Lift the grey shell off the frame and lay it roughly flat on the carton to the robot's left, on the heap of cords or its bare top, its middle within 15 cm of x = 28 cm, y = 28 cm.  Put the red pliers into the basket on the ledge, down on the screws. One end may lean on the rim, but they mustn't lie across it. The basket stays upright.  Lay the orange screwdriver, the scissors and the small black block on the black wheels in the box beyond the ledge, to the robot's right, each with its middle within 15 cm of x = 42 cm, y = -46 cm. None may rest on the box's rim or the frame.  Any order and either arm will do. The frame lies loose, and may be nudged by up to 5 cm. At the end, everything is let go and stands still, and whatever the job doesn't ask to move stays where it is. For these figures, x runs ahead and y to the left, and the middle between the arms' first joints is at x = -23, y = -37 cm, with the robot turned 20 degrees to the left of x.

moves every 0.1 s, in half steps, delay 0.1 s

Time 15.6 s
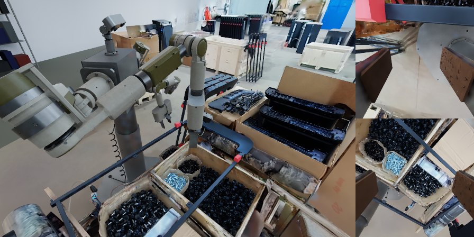C535 R512605367500600499489499401084 L479688496514598516440521423057

L458604535490462503500
L453598546494466501500
L449586548496470500500
L453572546498476498500
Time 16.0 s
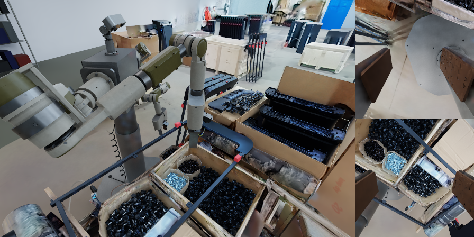C535 R512605367500600499489499401084 L471709503510599512463515408057

L460552535500484498500
L474528523502490500500
L487512510
hold
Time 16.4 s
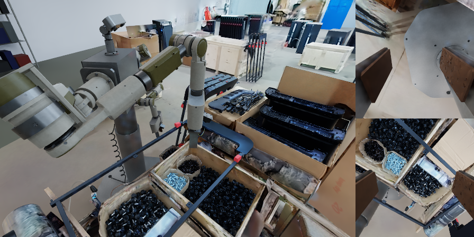C535 R512605367500600499489499401084 L465718509509599512474514405057

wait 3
L502500500
L512506501500496496500
L524512501499492490500
L534518502498488486500
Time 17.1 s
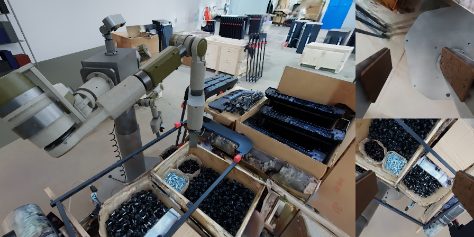C535 R512605367500600499489499401084 L467719509512598512477515404057

L543522505498486482500
L551526508499484478500
L557528509499482476500
L564526511499482472500
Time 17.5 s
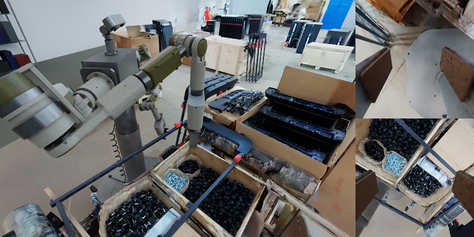C535 R512605367500600499489499401084 L477724510525596513490516402057

L568524516498482468500
L569522520498482466500
L567520522498484464500
L567516520498488462500
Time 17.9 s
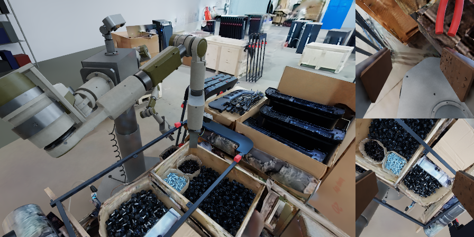C535 R512605367500600499489499401084 L492729513546587516508514401057

L563510521498492462500
L555506520497496460500
L550500516497500460500
L538500512498504464500
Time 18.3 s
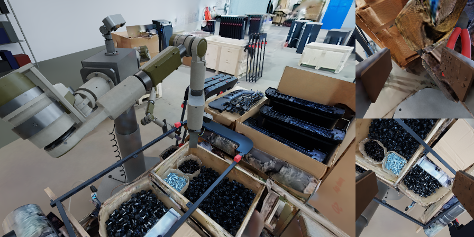C535 R512605367500600499489499401084 L506730516570570516517507402057

L529494503498508464500
L518494496498512464500
L509496491498516468500
L498496486497520472500
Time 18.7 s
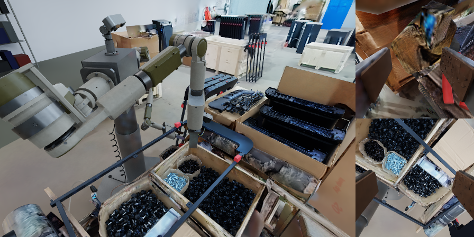C535 R512605367500600499489499401084 L512728516587548509510500401057

L486498482497520474500
L477500478499522478500
L471506475500524482500
L467508474500522484500
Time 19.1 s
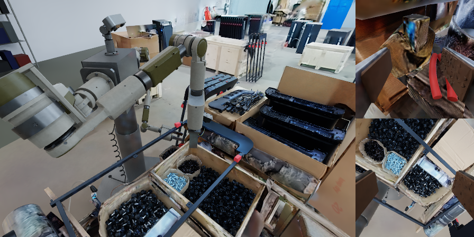C535 R512605367500600499489499401084 L508728511595531493493497400057

L463512478501520488500
L463512478501520490500
L466512484501518492500
L472510487500514496500
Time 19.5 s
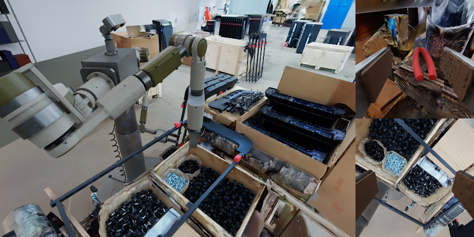C535 R512605367500600499489499401084 L501730506595522478478499403057

L479508490500510498500
L487506495
L496504500
L500500500
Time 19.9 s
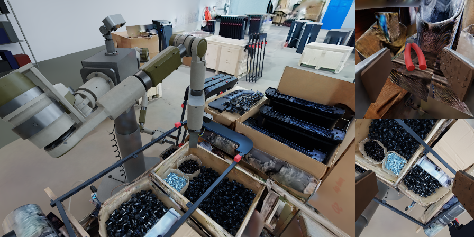C535 R512605367500600499489499401084 L497731504594520472472499404057

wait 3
L531512490
L588532476
L600530474
L555508488
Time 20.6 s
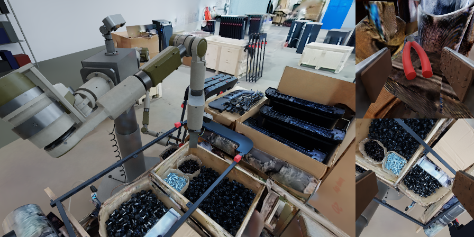C535 R512605367500600499489499401084 L507736501594521472471499404057

L514498496
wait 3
L500502500
L500504500
hold
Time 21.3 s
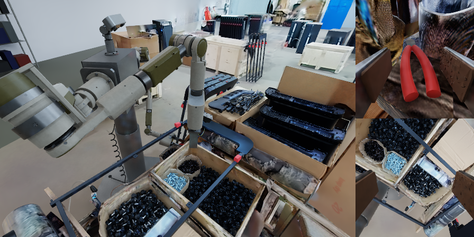C535 R512605367500600499489499401084 L512736500594520472471499404057

L500502500
L500504500
hold
L500502498
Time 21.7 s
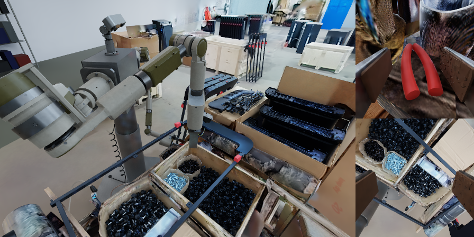C535 R512605367500600499489499401084 L512737500594520472472499404057

L500504498
hold
L500502500
L500504500
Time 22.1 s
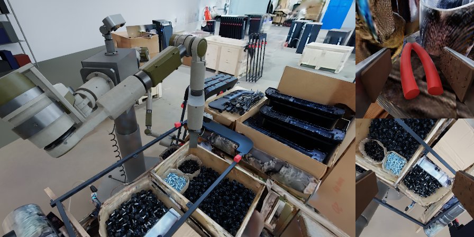C535 R512605367500600499489499401084 L512738500594520472472499404057

hold
L500502500
L500504500
hold
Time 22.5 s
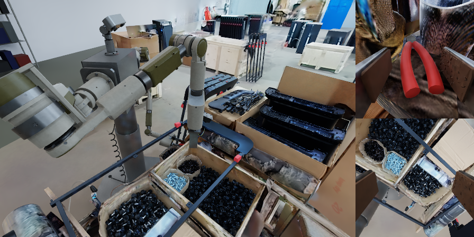C535 R512605367500600499489499401084 L512738500594520472472499404057

L500502500
L498504500
L500504498
L500500500
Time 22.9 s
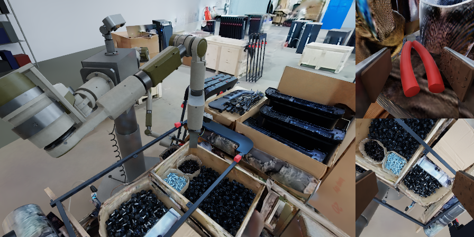C535 R512605367500600499489499401084 L512739500594520472471500404057

L500500500
hold
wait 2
L500498500
L500500500500500500460
